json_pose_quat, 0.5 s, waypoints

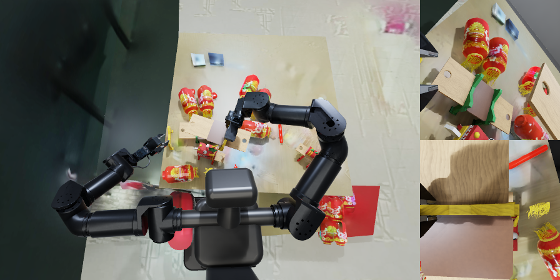R 436 -62 350, 5 12 -99, 37 92 13, 12. L 411 305 259, 64 -50 -59, -75 -57 -33, 34. Camera 32 51 1326, 32 0 -95, -3 -100 -1
{"right": {"position": [0.436, -0.062, 0.350], "rotation": [0.011, 0.192, 0.979, 0.065], "gripper": 0.012}, "left": {"position": [0.411, 0.305, 0.259], "rotation": [0.057, 0.763, -0.460, 0.451], "gripper": 0.034}}

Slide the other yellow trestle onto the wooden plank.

{"right": {"gripper": 0.000}, "left": {"position": [0.413, 0.313, 0.193], "rotation": [0.035, 0.898, -0.218, 0.382]}}
